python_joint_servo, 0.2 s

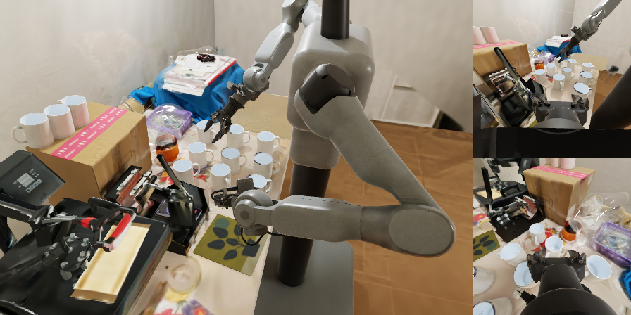R joints 33 22 -108 122 80 -7 18, 424 -137 127, 51 46 -73, 66 -75 0, 89. L joints 121 -48 -57 -127 -17 6 47, 227 190 162, 43 -71 -56, -86 -52 0, 89. Camera 7 920 918, 21 -75 -62, -96 -27 1
right.servo_j([0.568, 0.383, -1.890, 2.129, 1.403, -0.116, 0.314])
right.gripper.move(0.089)
left.servo_j([2.111, -0.839, -0.987, -2.225, -0.293, 0.107, 0.822])
left.gripper.move(0.089)

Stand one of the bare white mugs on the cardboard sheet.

right.servo_j([0.564, 0.385, -1.891, 2.127, 1.398, -0.116, 0.312])
